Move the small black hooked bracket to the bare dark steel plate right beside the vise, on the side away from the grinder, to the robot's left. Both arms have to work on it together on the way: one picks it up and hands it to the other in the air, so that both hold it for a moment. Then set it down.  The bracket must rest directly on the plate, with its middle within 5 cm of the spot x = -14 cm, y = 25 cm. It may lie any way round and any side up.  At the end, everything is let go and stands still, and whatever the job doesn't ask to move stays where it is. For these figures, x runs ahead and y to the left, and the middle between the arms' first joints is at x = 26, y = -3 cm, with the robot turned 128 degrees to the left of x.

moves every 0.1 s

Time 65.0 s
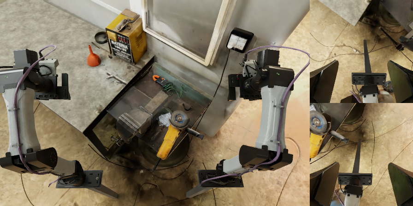C559 R587667360500590544600499502087 L395666359498588548600502500087

R493522511498505501460
R485543522497510501460
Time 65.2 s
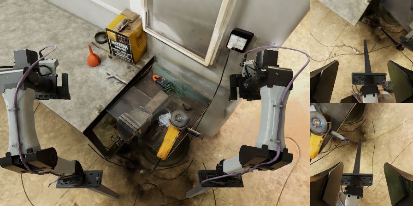C559 R586671361499591541600501501060 L395666359498588548600502500087

R479561532495515502460
R479561539498519500481
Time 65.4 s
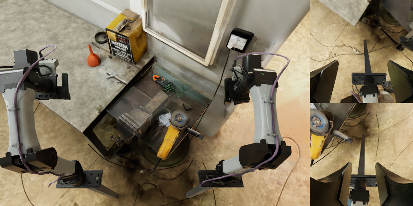C559 R581682364499594535600502497037 L395666359498588548600502500087

R483559545501522499488
R484562547501523499500
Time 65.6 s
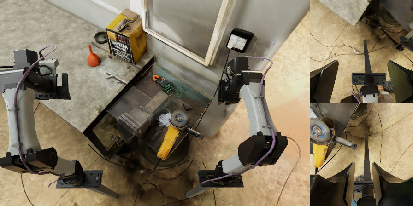C559 R577692369502595533599502488030 L395666359498588548600502500087

R484563547500524500500
R483564546500524500500
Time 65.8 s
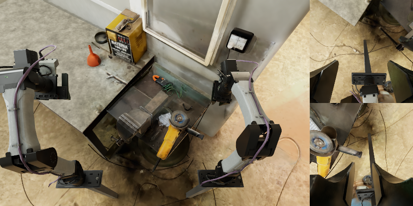C559 R573703376504595530598502479030 L395666359498588548600502500087

R482564545500523500500
R481565542499523499500
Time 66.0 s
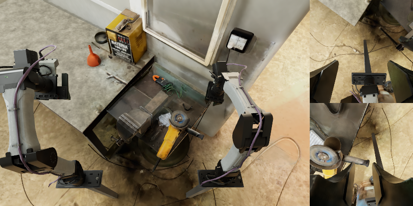C559 R570714382506596527595502470030 L395666359498588548600502500087

R481565541499522499500
R481566540498522499500
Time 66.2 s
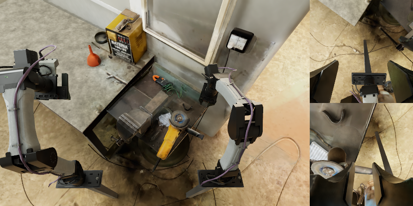C559 R566726386509597522592501461030 L395666359498588548600502500087

R481562541499522499500
R481556543501521499500
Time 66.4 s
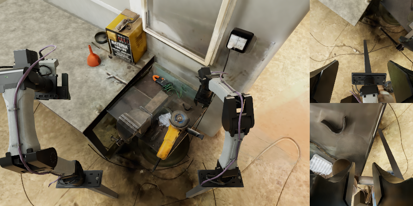C559 R563737392510598518588499453030 L395666359498588548600502500087

R484546538502519499500
R486539532501517499500
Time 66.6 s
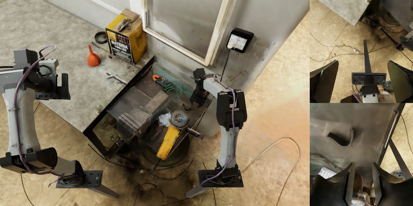C559 R559745397511598517584500446030 L395666359498588548600502500087

R490530524500514499500
R493524519500511498500
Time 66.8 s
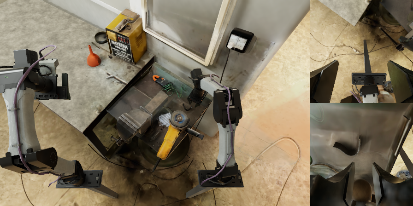C559 R557750401511598516581501441030 L395666359498588548600502500087

R497515510500508498500
R499508505500505497500
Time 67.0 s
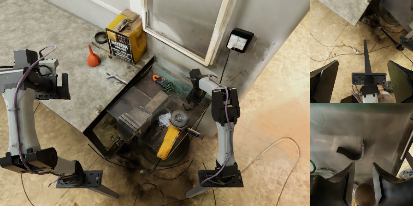C559 R557752402511598516579501439030 L395666359498588548600502500087

R501504502499504497500
R501503501499503497500
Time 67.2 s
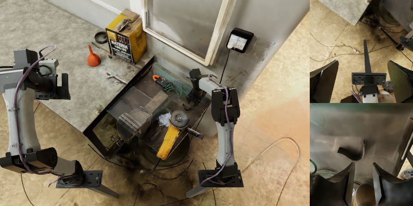C559 R556752403511598516579501438030 L395666359498588548600502500087

R502504500499502497500
R502505498498502496500
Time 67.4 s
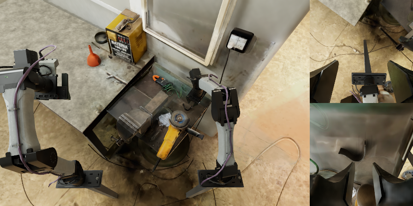C559 R556752403512598517578501437030 L395666359498588548600502500087

R502505498498501497500
R501503498
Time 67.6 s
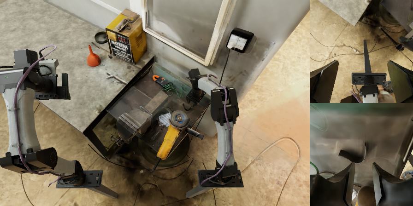C559 R556753404513598517578500437030 L395666359498588548600502500087

R502501497
R502500498
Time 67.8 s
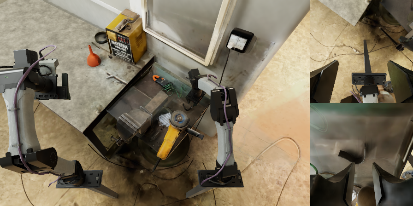C559 R556753404514598517578500437030 L395666359498588548600502500087

R501500497
R501499497
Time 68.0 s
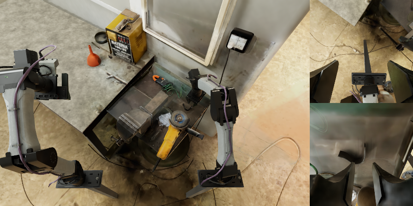C559 R557753404514598517578500437030 L395666359498588548600502500087

R501500497
R501500497
R501500498
R500500498
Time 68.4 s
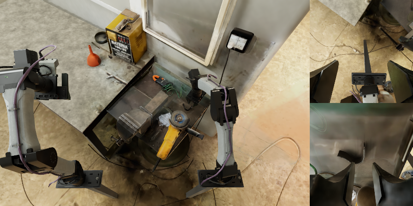C559 R557753403514598516578499437030 L395666359498588548600502500087

hold
hold
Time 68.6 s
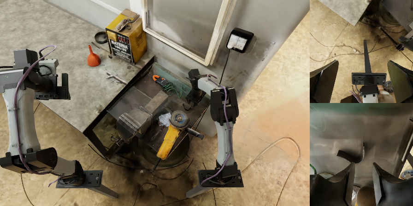C559 R557753403514598516578499437030 L395666359498588548600502500087

hold
R500503499
R499506499
R499509498
R498512498
R498515497
R498518497
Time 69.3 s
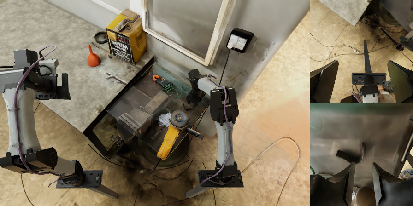C559 R557754402514598515578498437030 L395666359498588548600502500087

R498519497
R497518499
